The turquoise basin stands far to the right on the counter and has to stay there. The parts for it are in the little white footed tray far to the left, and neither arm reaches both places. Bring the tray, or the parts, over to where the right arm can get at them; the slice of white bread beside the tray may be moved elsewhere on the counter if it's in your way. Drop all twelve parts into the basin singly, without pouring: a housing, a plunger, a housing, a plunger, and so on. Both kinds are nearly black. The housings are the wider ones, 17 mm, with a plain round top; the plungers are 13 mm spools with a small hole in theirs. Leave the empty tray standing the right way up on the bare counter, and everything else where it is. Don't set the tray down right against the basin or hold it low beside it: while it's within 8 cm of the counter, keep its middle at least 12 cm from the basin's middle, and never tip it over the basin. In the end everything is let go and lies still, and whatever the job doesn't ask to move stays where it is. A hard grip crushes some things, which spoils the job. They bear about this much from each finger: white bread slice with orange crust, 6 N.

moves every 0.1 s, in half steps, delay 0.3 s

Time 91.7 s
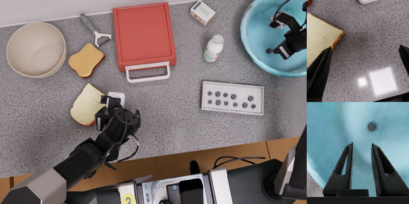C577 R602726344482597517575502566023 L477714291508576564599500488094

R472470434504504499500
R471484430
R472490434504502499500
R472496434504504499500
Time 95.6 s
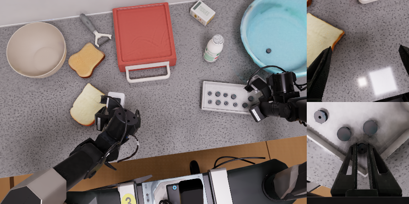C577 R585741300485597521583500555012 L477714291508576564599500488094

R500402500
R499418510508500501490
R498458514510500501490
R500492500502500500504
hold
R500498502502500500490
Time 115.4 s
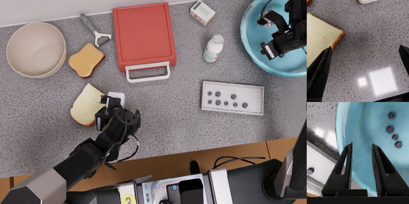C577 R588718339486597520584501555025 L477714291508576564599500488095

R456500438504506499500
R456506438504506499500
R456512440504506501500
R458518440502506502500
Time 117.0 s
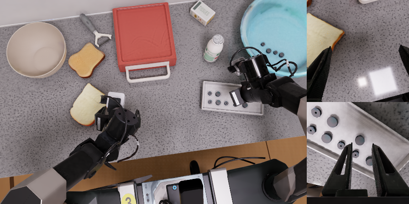C577 R569731309490597523591500541025 L477714291508576564599500488095

R498518500
R500512500
R500506500
hold
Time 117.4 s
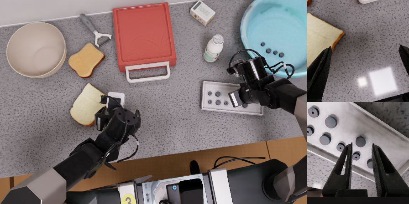C577 R568733308490597523591500540025 L477714291508576564599500488095

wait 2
R500518500
R498534498
R499538496
R501532496
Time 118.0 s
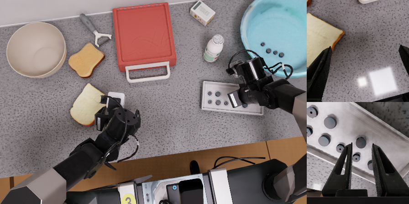C577 R568735309490597524591500540025 L477714291508576564599500488095

R500520498
R500512498
R500504500500500500485
R500502500500500500485
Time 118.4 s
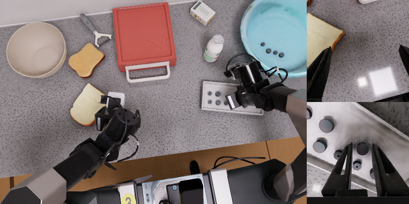C577 R568741308490597523591500540025 L477714291508576564599500488095

R500500500500500500491
R500500500500500500495
R500500500500500500495
R500500500500500500495
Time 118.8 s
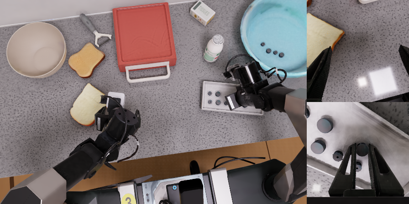C577 R568741308490597523591500540015 L477714291508576564599500488095

R500452500500500500504
R500402500
R497416510506500503500
R494456513509500505500
R500490500
hold
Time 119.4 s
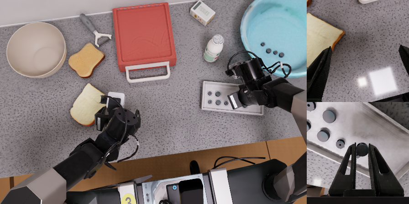C577 R568730308490597523591500540015 L477714291508576564599500488095

hold
R525470527
R545442556
R551438573504506501500
R550452565502506500500
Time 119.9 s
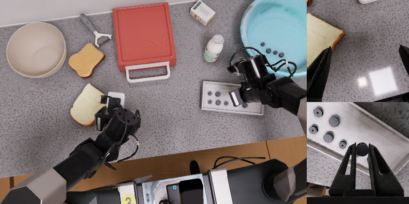C577 R569728308490597521591500542015 L477714291508576564599500488095

R549472557
R550480561
R552492563
R552502565
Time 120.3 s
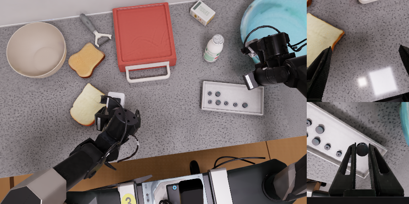C577 R577717321489597523591500542015 L477714291508576564599500488095

R552508563
R552514561
R554518562
R553530559
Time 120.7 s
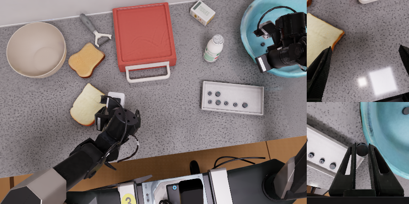C577 R586715333489597524591500542015 L477714291508576564599500488095

R551540557
R545554552
R542562548
R540564546
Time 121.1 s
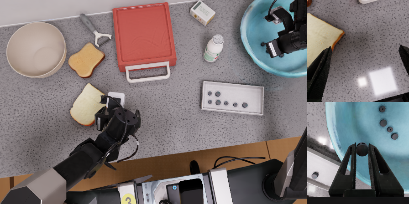C577 R595717344490596524591499541015 L477714291508576564599500488095

R540564546
R540564546
R537562541
R523548523498502502514
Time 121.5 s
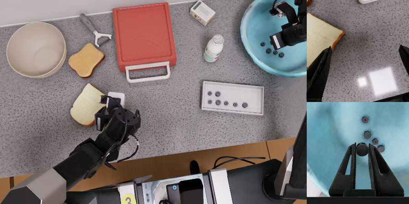C577 R602727353490597524591500541015 L477714291508576564599500488095

R511536506498502502507
R484484472498506500500
R463434443500512500500
R469430460506506499500
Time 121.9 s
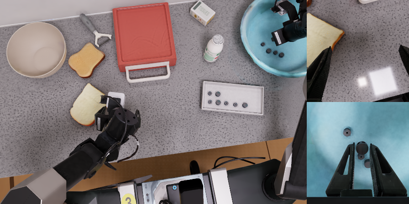C577 R606736358490597523592500540024 L477714291508576564599500488095

R483450492510500499500
R497478504506500499500
hold
hold
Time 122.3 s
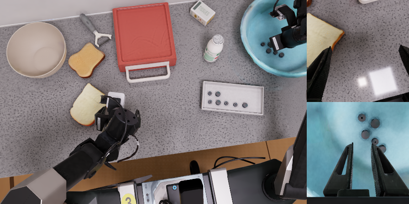C577 R602728351490597524593500536022 L477714291508576564599500488095

hold
R483468474500506500500
R467438447500512500500
R455428442504508501500
R455436446506506501500
R455458442504506499500
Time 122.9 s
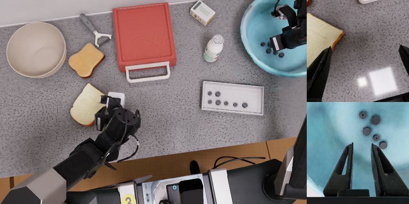C577 R600725346492597521595501530022 L477714291508576564599500488095

R454474439504506499500
R455482444504504501500
R455490442504504501500
R456496440504506501500
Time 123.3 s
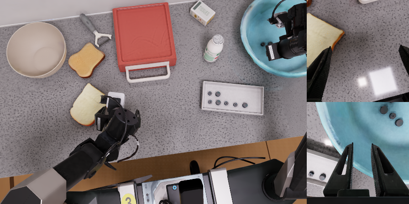C577 R592718335494597522597500523022 L477714291508576564599500488095

R455498442504504501500
R457504444504504501500
R455510442504504501500
R457512444502504500500
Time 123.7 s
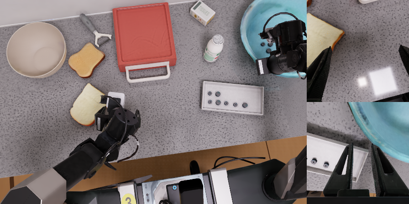C577 R585719324496597523599500517022 L477714291508576564599500488095

R457512444502504502500
R455516442502504502500
R459518444502502500500
R464520453502500500500
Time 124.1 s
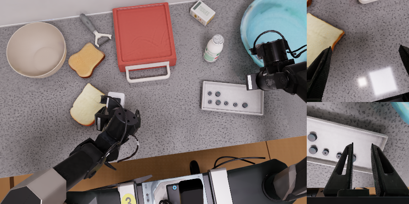C577 R578722313498597524599500510022 L477714291508576564599500488095

R471522464
R478522471500500500500
R484514482
R489514490
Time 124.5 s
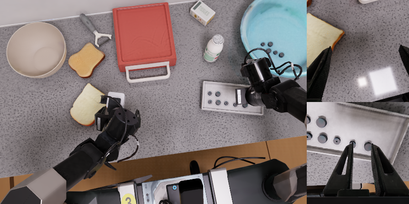C577 R572727304499597525600499507022 L477714291508576564599500488095

R494518497
R498520498
R498518498
R498516498
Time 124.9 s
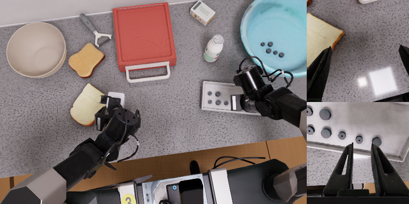C577 R570730302499597525600500507022 L477714291508576564599500488095

R498516498
R498518500
R498514500
R498506500
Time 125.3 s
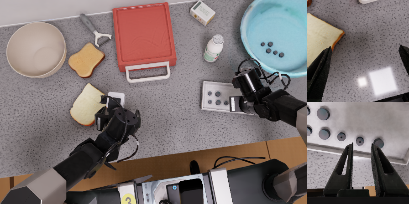C577 R570732301499597525600500507022 L477714291508576564599500488095

R498502500
hold
hold
R498518500
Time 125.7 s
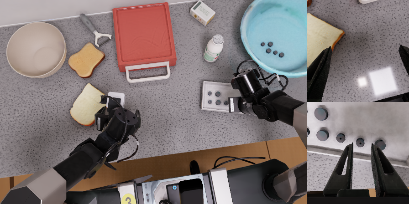C577 R570734301499597525600499507022 L477714291508576564599500488095

R498534498
R501538494
R501532496
R500520498
R500512498
R500504498500500500485
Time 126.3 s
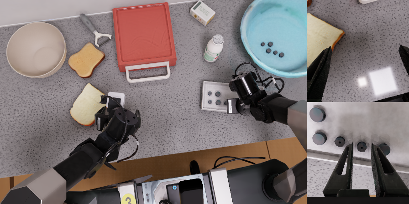C577 R569740301498597526600500507022 L477714291508576564599500488095

R500502500500500500485
R500500500500500500493
hold
hold
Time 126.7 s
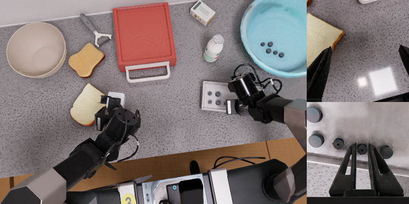C577 R569741301499597525600500507012 L477714291508576564599500488095

hold
R500452500500500500504
R500402500
R495416507506500503500
R492458511509500505500
R500492500
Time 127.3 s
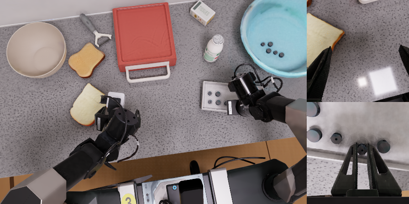C577 R570735300501598521600497507012 L477714291508576564599500488095

hold
hold
hold
R521472525
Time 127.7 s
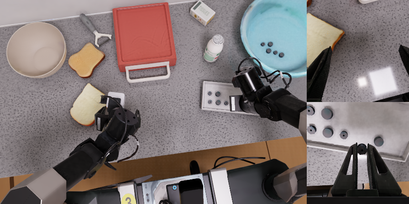C577 R569729301499597525600499507012 L477714291508576564599500488095

R541446554
R549440569502506502500
R548450563502508502500
R547468557
R547478557
R551490559
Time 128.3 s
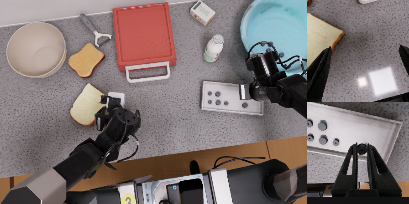C577 R576719311498597525600500508012 L477714291508576564599500488095

R554498562
R551504557
R551508557
R551508559
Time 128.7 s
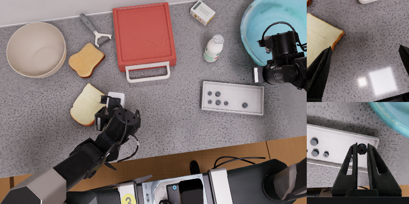C577 R585715322498596526600500508012 L477714291508576564599500488095

R551510557
R549518555
R547526555
R547538553
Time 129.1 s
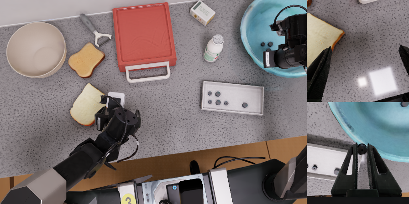C577 R593715333498596527600500507012 L477714291508576564599500488095

R545548552
R542550546
R540554546
R542558546
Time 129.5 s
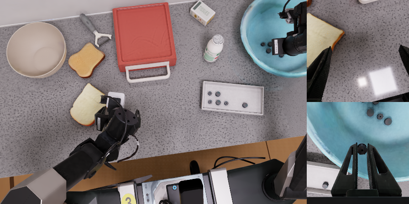C577 R601719343498596527600500507012 L477714291508576564599500488095

R539558543
R539558541
R537556541
R525546526498500500514
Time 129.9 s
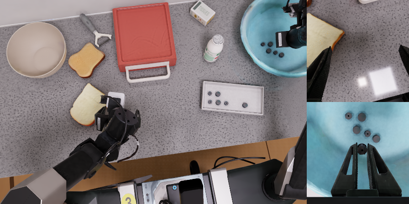C577 R608727352498597526600500507012 L477714291508576564599500488095

R511536508496500499514
R484486470498494500510
R464442439500488500500
R470436456504490501500
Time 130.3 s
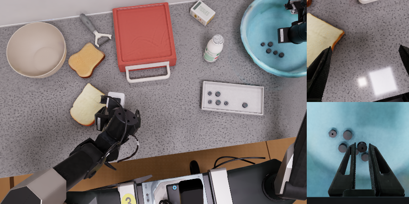C577 R612736357498597525600500507023 L477714291508576564599500488095

R483452490508494501500
R496480501
hold
hold
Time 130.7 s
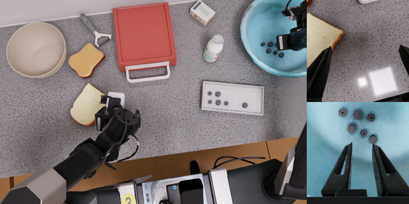C577 R608728350497597525599500512025 L477714291508576564599500488095

hold
R482470471500494500500
R463440443500488500500
R456430436502486500500
R457434444506488499500
R459456442504490499500
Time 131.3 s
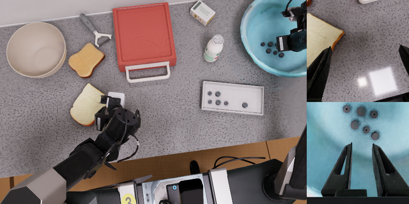C577 R606726344496598522599501515025 L477714291508576564599500488095

R458470440504490501500
R458484438504490501500
R458492436504488501500
R460494440504490499500
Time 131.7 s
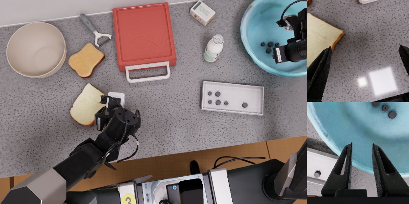C577 R598718333494597523597501523025 L477714291508576564599500488095

R460500440502490498500
R458508440502488500500
R461512442502490500500
R463516443504490499500
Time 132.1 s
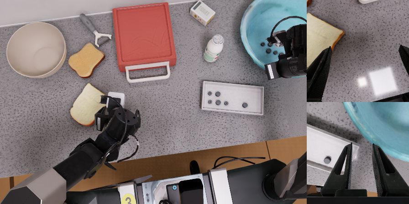C577 R590719321492597523596501529025 L477714291508576564599500488095

R462520440504488499500
R461520442502488500500
R468522455502490500500
R476524467502494500500
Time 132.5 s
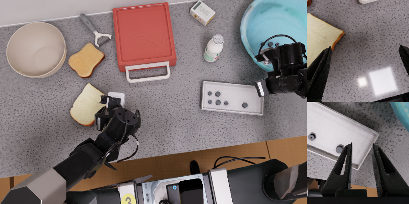C577 R583723310491597523594500535025 L477714291508576564599500488095

R482524471500496500500
R488516480
R493516491
R498518498
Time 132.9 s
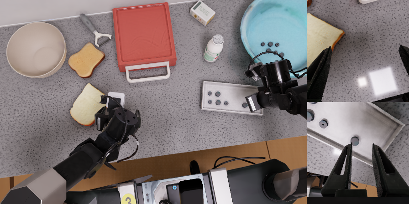C577 R578728302490597522592501539025 L477714291508576564599500488095

R500518498
R500518498
R500518498
R500518498
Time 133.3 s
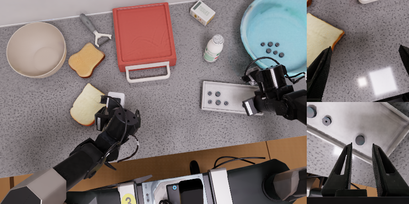C577 R578730301489597523592501540025 L477714291508576564599500488095

R500518498
R500512498
R500506498
hold
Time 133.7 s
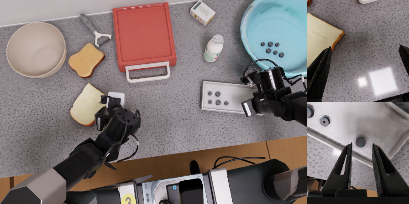C577 R577733301489597524592501540025 L477714291508576564599500488095

hold
hold
hold
R500518498
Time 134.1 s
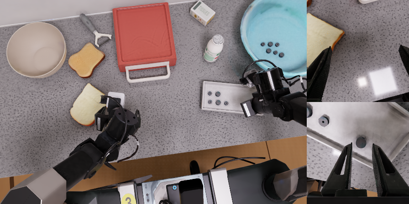C577 R577734301489597523592501540025 L477714291508576564599500488095

R498536498
R501538494
R501532494
R500520498
R500512498
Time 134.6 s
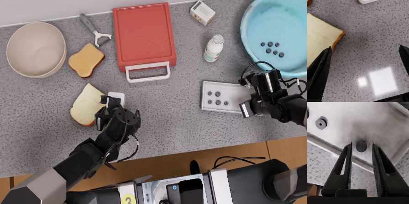C577 R577739301489597524592500540025 L477714291508576564599500488095

R500504500500498500484
R500502500500498500484
R500500500500500500491
R500500500500500500495
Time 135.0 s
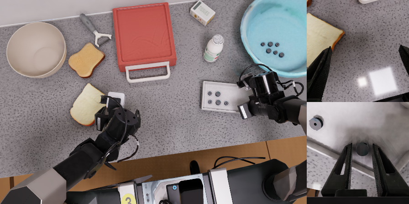C577 R577741301490597523592500540019 L477714291508576564599500488095

R500500500500498500495
R500500500500500500495
R500452500500500500504
R500402500
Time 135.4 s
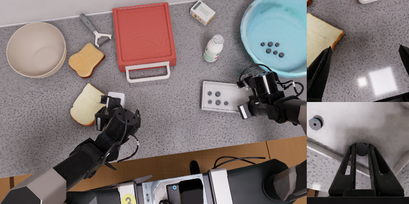C577 R577741301490597523592500540015 L477714291508576564599500488095

R497416510506500503500
R496456512510500503500
R500490500
hold
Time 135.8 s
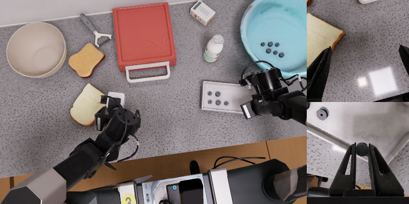C577 R577730301490597523592500540015 L477714291508576564599500488095

hold
R525470526
R547442553
R555438570504506501500
R552452561502508500500
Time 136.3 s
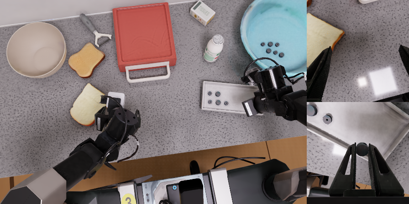C577 R578728301490597521590500543015 L477714291508576564599500488095

R551472553
R553480555
R557492558
R557500560
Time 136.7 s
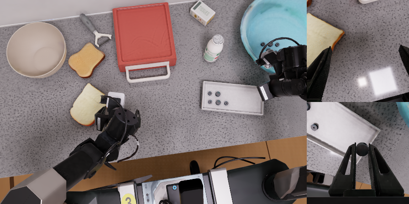C577 R587717313489597524591500542015 L477714291508576564599500488095

R557506558
R557512558
R557516558
R555518556
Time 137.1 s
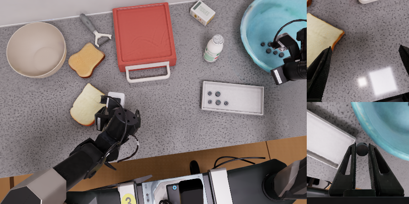C577 R597715324489596524591500542015 L477714291508576564599500488095

R553528554
R552538551
R546552547
R545560542
